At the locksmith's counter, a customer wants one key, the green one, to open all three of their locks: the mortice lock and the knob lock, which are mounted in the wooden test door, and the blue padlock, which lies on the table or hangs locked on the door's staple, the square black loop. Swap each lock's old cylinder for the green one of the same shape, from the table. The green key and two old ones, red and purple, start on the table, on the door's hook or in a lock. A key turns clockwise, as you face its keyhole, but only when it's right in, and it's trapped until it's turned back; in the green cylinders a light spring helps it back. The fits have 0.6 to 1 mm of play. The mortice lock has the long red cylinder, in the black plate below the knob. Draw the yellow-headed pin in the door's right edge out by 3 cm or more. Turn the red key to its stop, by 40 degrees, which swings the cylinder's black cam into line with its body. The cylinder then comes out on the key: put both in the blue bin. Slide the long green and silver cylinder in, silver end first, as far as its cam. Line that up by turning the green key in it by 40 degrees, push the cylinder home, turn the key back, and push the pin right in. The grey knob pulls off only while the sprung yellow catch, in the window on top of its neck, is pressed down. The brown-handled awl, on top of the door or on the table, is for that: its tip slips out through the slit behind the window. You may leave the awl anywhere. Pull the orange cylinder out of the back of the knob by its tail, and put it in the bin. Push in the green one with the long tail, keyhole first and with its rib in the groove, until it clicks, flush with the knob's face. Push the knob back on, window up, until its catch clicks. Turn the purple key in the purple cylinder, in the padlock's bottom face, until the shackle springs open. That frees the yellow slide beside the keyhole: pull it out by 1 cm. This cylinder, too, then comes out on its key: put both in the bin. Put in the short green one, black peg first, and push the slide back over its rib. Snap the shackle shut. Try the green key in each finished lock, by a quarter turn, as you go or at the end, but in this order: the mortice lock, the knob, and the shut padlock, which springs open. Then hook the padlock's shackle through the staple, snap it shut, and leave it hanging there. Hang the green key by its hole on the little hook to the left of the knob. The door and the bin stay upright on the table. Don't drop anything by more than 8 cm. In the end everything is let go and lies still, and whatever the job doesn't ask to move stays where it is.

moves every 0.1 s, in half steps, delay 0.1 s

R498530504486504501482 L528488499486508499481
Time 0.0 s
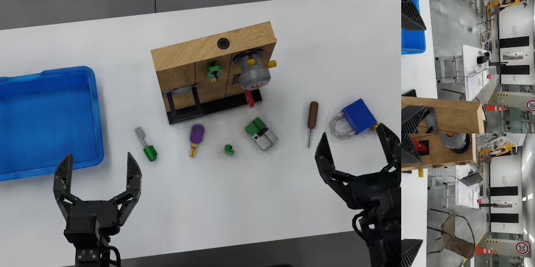C578 R572730308484519597599501516103e582690165 L456730297498524597600504502103e461690152

R495560508470508501482 L557478495472518495481
R491534507482504500485e531502513 L542466498486514497485e448496497
R493528511484504501475e544504520 L540468498486514497476e435500512
R491558509472504499481 L559478493472520499481
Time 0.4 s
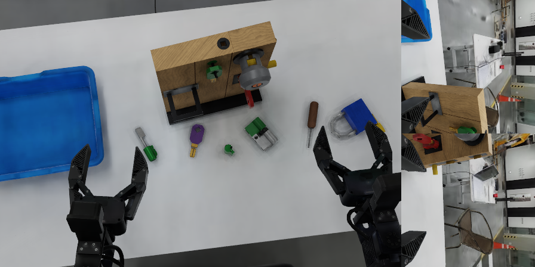C578 R572740309488533594599504511085e584691167 L464728296506538592600500493083e456690152

R487534509482502502486 L542464506488514499486
R491530511482504502476e525508530 L543460508488514497477e464514545
R495556510472508501480e530512545 L557476495472518495481e463522573
R491532511484504499485 L537460509490514499486
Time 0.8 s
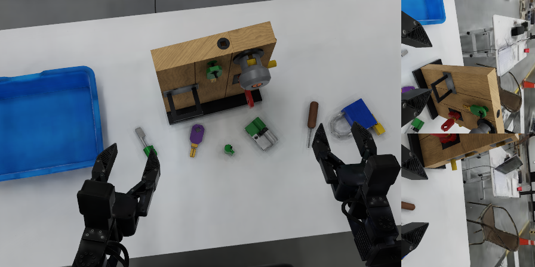C578 R572750310492550586600506506060e588692172 L474726293518554582598495482059e449692159

R491534513482506498485 L537458513490514499486
R493560509472510499489e507514557 L556474497474518496489
R491532513484506503493e524508546 L539456516490512495492
R495532514482504498500 L539456518490512495500e513512596
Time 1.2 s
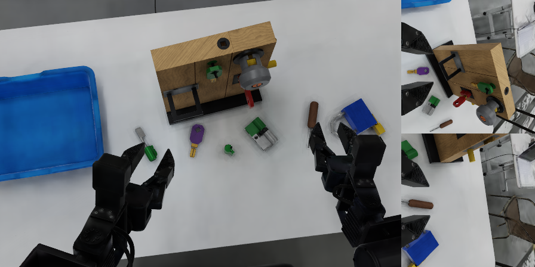C578 R570760311496563578600507499043e589695181 L483721293528565571596490472042e448697175

R495558510472510497500 L552468499474518496500e445492638
R491534513484508501500 L533462517488512497500
R493504511e526498526 L505480511492506501500e434482566
R499522506488506499500e527498539 L514476505486510501500e446476587
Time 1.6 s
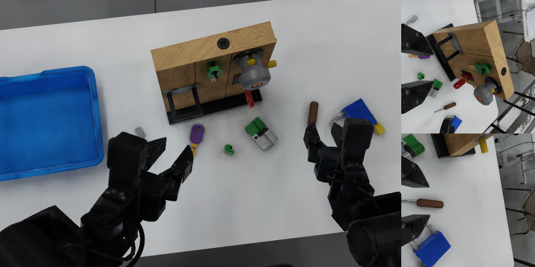C578 R569767313500572569600506493042e588697190 L492717292536570562592484465040e445697191

R499542506480506494500 L526478504480512498500
R491538513482506498500 L533476509480514498500e463468595
R491520509490504501500 L519484512490508499500e458470560
R497516508492504499500e513498533 L511490509494506501500
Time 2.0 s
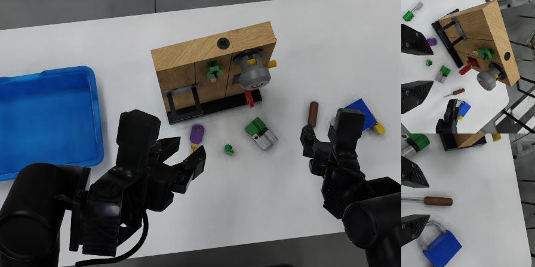C578 R569774313505580560599503488042e589697198 L498713292542576550589477460040e437692206

R499520506490506499500e517496536 L518492498490508501500
R501520508492504497500 L518492504492506501500e460466541
R495514508494502499500 L514492505494506499500e455464532
R494514503492502499500 L508496501494506501500
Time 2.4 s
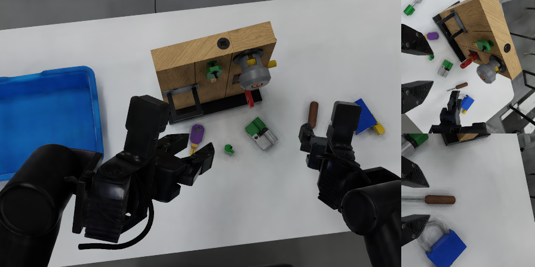C578 R569778314507583555599502485042e590697204 L502711292544579543587474458040e431687213

R496512504492502499500e512496527 L508494501494504501500
R495512506494502501500e516494528 L512494501494504499500e476472526
R505512507494502497500 L512494503494504499500e471468528
R500508504 L502496502
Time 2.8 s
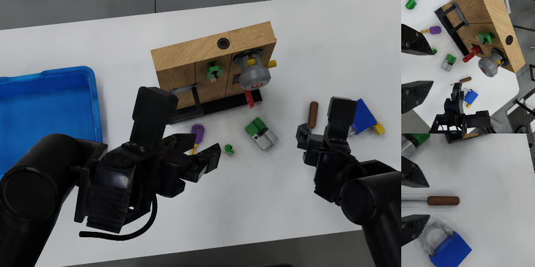C578 R569781314508586550598501483042e591696208 L505710291546580537585471456040e426682218

R496502502 L500498504
Re510498505
Re512498505
hold
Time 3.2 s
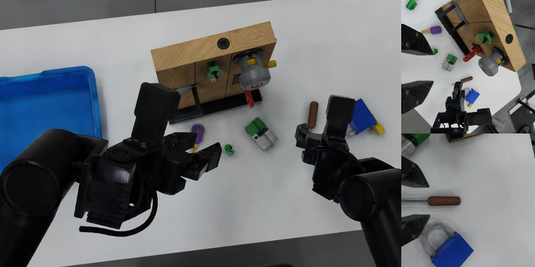C578 R569782314509587549598500482042e591696210 L505709292546581537585471456040e424680220

hold
hold
hold
hold
R501520512
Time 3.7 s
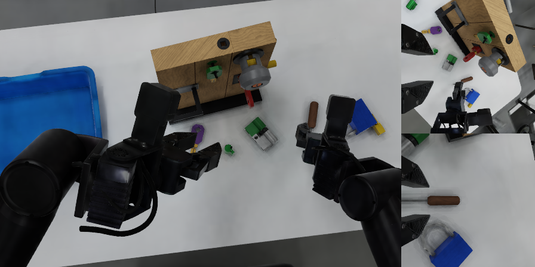C578 R569782315509587549598500482042e591696210 L505709292546581537585471456040e424680220

R502540524
R502542524
R500534522502502498500 Le482486502
R500526518 Le480484502
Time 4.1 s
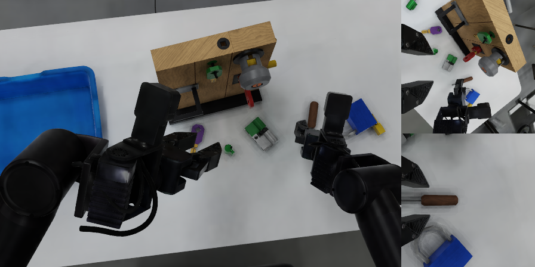C578 R570789319509586549598500482042e589695215 L505709292546581536585471456040e424680220

R497522512e507492529 L496500500
R499510508e514492521
R508502505
R500500502500498500460
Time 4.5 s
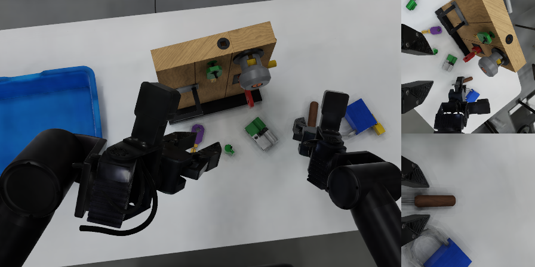C578 R569792321510586550598500481042e589694219 L505709292546581537585472456040e422678220

R500500500500500502460
R502500500500500500469
R500500500500500500483
R500500500500500500483
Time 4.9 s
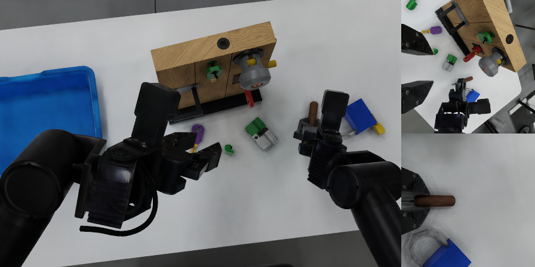C578 R569792321509586550598500482019e590694219 L505709292546581537585471456040e422678221

R500500500500500500483
R500474500 L515502507498506498500
R500446500 L529504517498510498500
R490432497506498503490 L521500514
R481432490510498503490 L508498505e491484513
R481450484508498503490 L500500500e481482506
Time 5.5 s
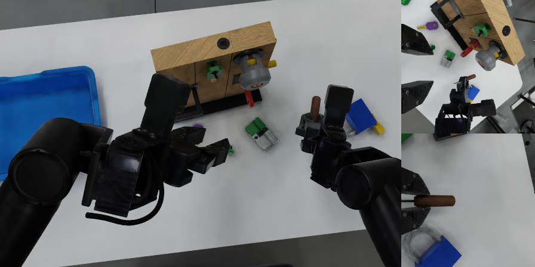C578 R568781321509585552598501482019e593694215 L509710294549580534583470453040e424677224

R470458479512496503490 L496502502
R460458474518494504490
R447458469522492504490e523500446
R466476475512494503490e521496470
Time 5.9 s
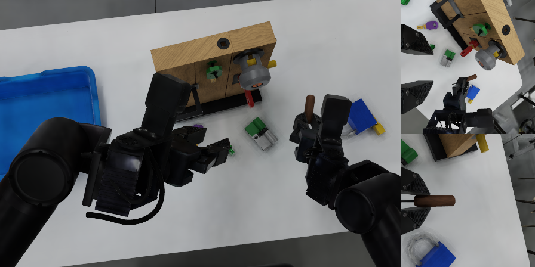C578 R561771318506578562599505485019e596695207 L509710294549581534583470452040e422676224

R466476475512494503490
R458460476518494504490 Le490488503
R443458467520492504490 Le488488503
R464478475512496503490
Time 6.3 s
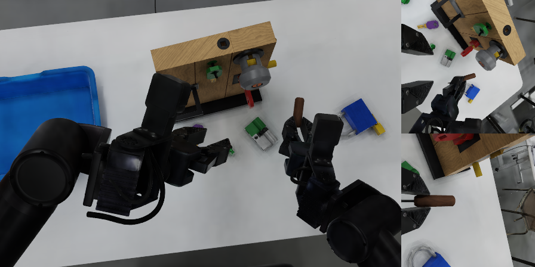C578 R554763314502570571599508490019e598695199 L509710294548581534583470453040e422675225

R464478475512496503490
R458460476520494504490
R443456467522492506490
R466478475512496503490
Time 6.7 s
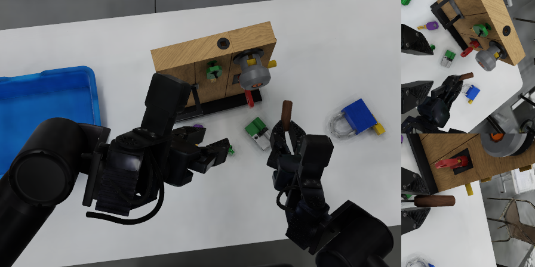C578 R546755310498560580599511494019e598694193 L509710294548581534583470453040e421674225

R464478477510496503490
R456458478518496504490
R443454469522494504490
R462476476512496503490e503498490
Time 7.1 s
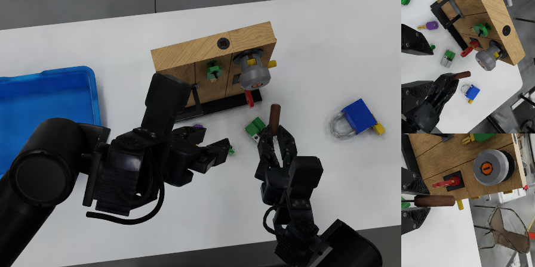C578 R538748306494550587599513499019e598694188 L509710294548581534583470453040e421674225

R464478477512496503490e501498494
R458460478520496502490
R445456469520496504490
R464478477510496503490
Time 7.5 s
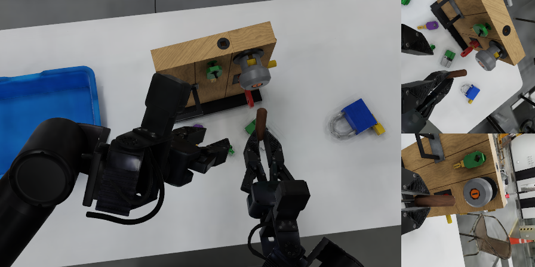C578 R530740302492538592599515503019e597694186 L509710294548581534583470453040e421674225

R466476479512496501490
R458460478520498502490 Le494492503
R448462471518496504490 Le494492503
R466478479512498503490e495502508
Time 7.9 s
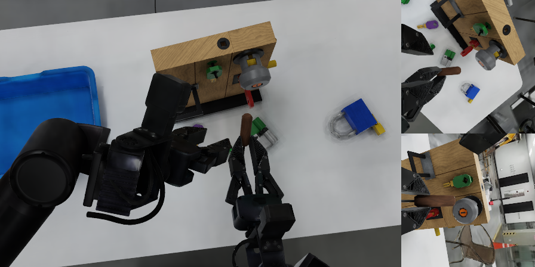C578 R522732298489526596599515507019e594694184 L509710294549581534583470453040e420674225

R473480484510498501490e499504514
R471476487512496501490
R473476488512498501490
R479484490508498501490
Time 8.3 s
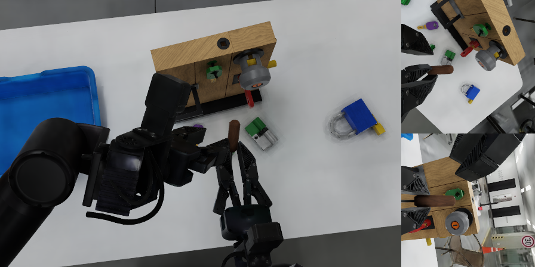C578 R517727295488518598598515510019e593695185 L509710294548581534583470452040e420673225

R481486492506498503490
R486488495e502502518
R486490495504500500490e504502520
R486486497506498501490
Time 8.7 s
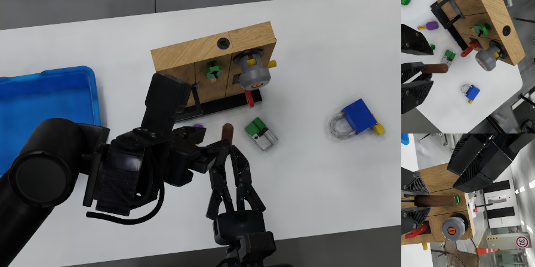C578 R514725293487514598598515511019e592695186 L509710294548581534583470453040e420673225

R486488495506498501490
R488488495
R492494497502500500490
R494496499e503502514
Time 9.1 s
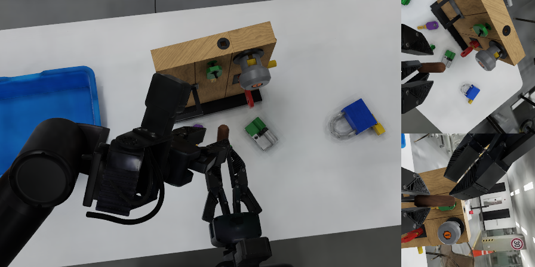C578 R512723292486511598598515512019e592696187 L509710294548581534583470453040e420673225

Re505502514
hold
hold
hold
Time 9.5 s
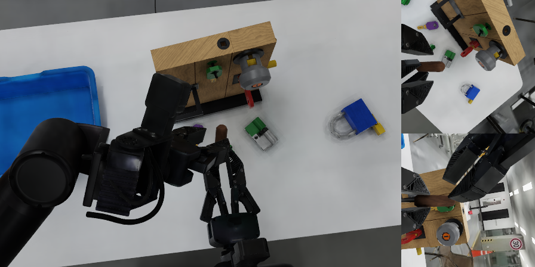C578 R511722292486510599598515512019e592696189 L509710294548581534583470453040e420674225

hold
L511520509
L520540520500498500500
L525540512
L522532506
Re505500512 L512516503
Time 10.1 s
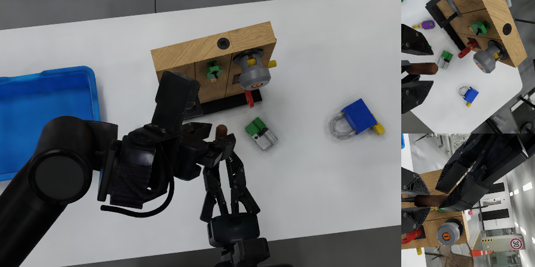C578 R511722292486510599598515512019e592696189 L512716297548581535583471453040e423675226

Re505500512 L504508498
L500504498498500500460
L500504498498500500460
L500502498498500500471
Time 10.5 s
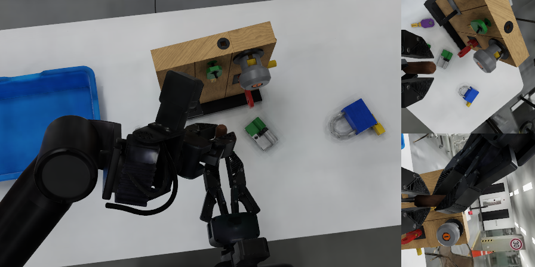C578 R511722292486510599598515512019e593696190 L513717297548581534583470453024e424676226

L500502498500500500482
L500502498500500500482
L500500500500500500482
R500500500500500500519
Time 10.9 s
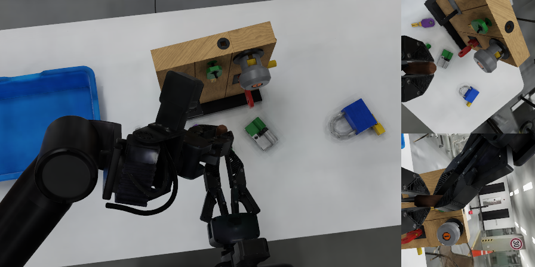C578 R511722292486510599598515512019e593696190 L513717297548581534583470453019e424676226

R500500500500500500519
R500500500500500500516
R500500500500500500507
hold
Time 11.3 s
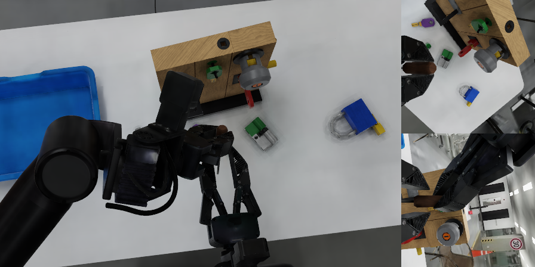C578 R511722292486510599598515512035e593696190 L513717297548581534583470453019e425676226

hold
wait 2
R504498478
R506496456
R505498442
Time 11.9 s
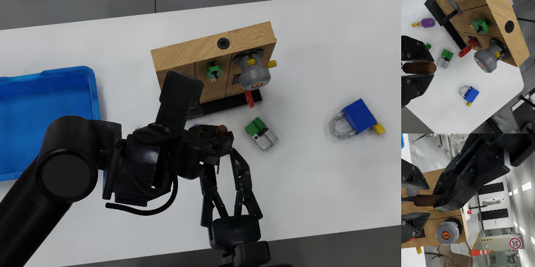C578 R512722290487510599598515512036e594695189 L513717297548581534583470453019e425676226

R507498440
R517502491494496495512 L506482521510498499490
R524506540487494491512 L512464541520498498490
R534498565489496491509 L518454544522500496490
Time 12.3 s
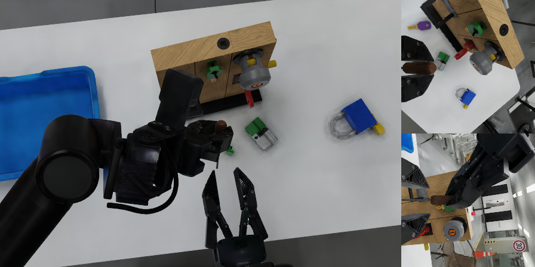C578 R514723284485514598598513513041e598693186 L513715301547579539584473453019e425676226

R532492567491494491515 L518454544522500498490
R532498569489494489513 L518450548524500498490
R532494569491494491510 L518452546524500498490
R532494567491494491516 L520456546524498498490
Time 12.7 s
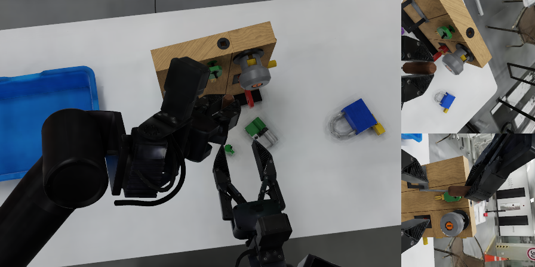C578 R520724297481525595598508517057e605692193 L516707311548571552584480450019e426676228

R536496570489494489513 L524456546524500496490
R534492569489494491509e515492535 L526458543524500496490
R534490571491496491515e511494537 L526464547524500498490
R534494567491496491513 L530470543522500500490
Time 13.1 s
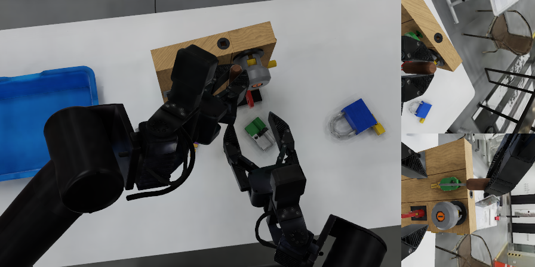C578 R526725309478536591598504522071e610690201 L519698321548560565585488448019e428676229

R530494563493494491510 L526476541518500500490
R522492546497498494500 L520484524512502499490
R512494523 L516488522510500499490
R502500504 L518488526510498499490
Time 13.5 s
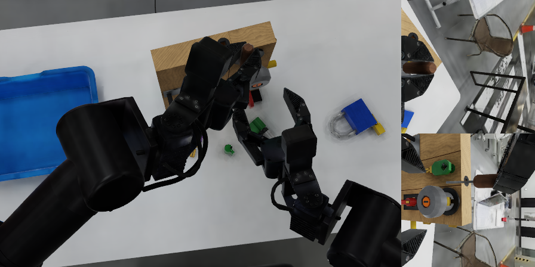C578 R530724319478541589597500524082e611688208 L523694329547551572585494448019e431676232

R502502500 L520492522510500499490
L516492518508500499490
L513496513506500501490
L511494513506500501490
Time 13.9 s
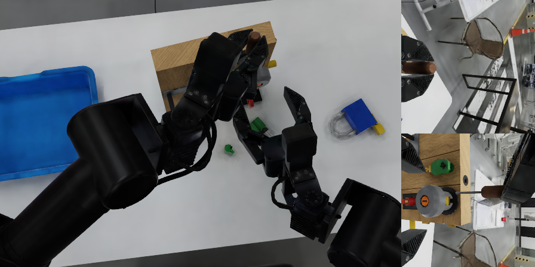C578 R530724320478541589597500524082e611688208 L526692333547546575586497449019e433676233

L511494511506502499490
L511494511506502499490
L509496511506500501490
L507496507
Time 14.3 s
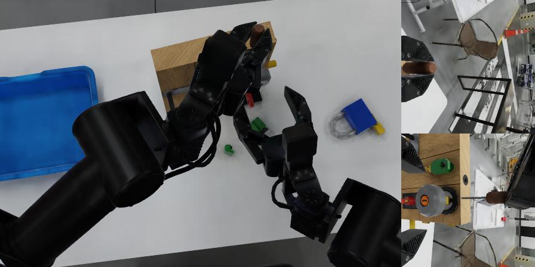C578 R531724320478541589597500524082e611688208 L527691336547543577586500449019e434676233

L506498501
Le506506499
hold
L504500498
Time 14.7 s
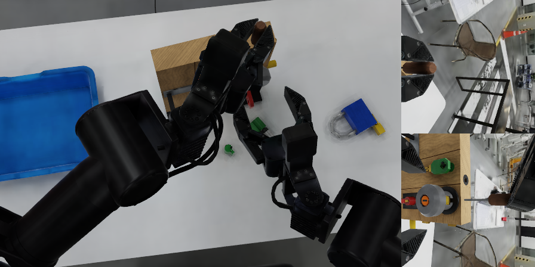C578 R531724320478541589597500524082e611688208 L528691337546542578586501449019e435676234

hold
hold
hold
hold
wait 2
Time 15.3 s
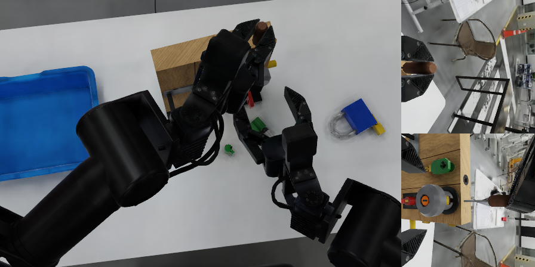C578 R531724320478541589597500524082e611688209 L528691337547542578586500448019e436677233

R494510522
R488520541
R488516547500500498500
R488510541
R489508533
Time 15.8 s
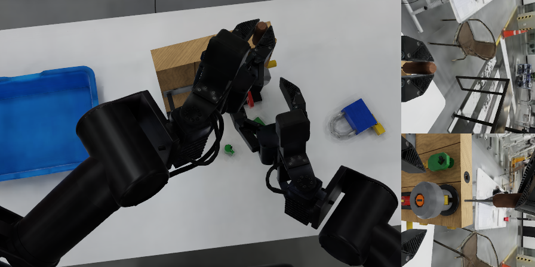C578 R529728326479542588597500524082e607690212 L528691337547542578586500448019e436677233

R492506525
R495500514
R497496506
R498496502502498500460
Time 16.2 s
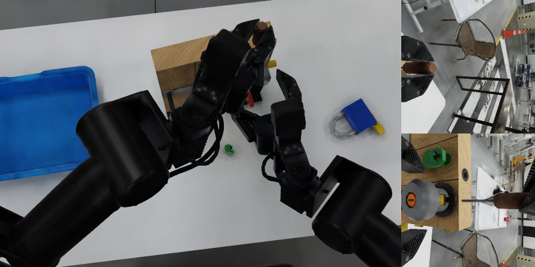C578 R528730330479542588597499524082e605691215 L528691337547542578586500448019e436677233

R498496502500498500460
R500498502500500500460
R500498502500500500460
R500498502500500500460
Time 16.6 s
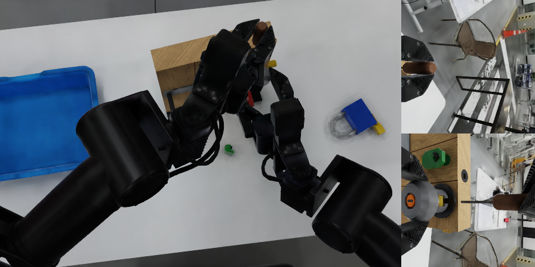C578 R528730330478542588597499524060e605690215 L528691337547542578586500448019e436677233

R500498502500500500460
L500512500
L500522500
L500528500
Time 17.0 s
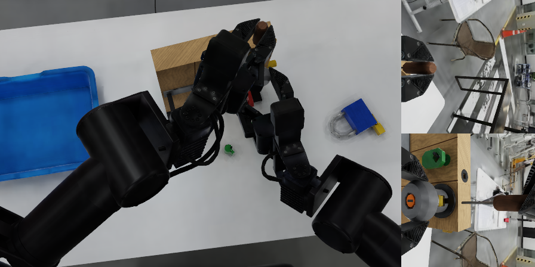C578 R528730330478542588597499524060e605690215 L529692337547541578586500448019e436677233

L498524500
L498520500
L498520500
L498520500
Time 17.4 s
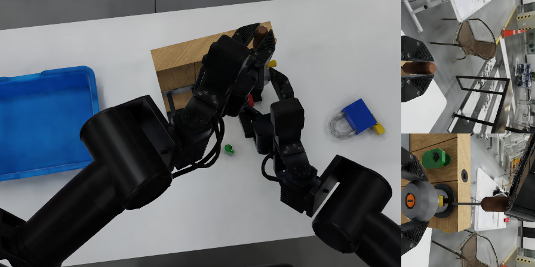C578 R528730330478542588597499524060e605690215 L529695337547542578585500448019e436678232

L496520500
L496518502
L496512502
L498506500
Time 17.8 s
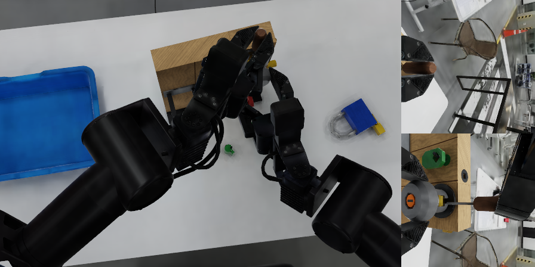C578 R528730330478542588597499524060e605690215 L529698337547542578585500448019e436679231

L498504500
L498504500
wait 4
L496508502
R500496504 L494512501498498500490
R498496504 L494514497
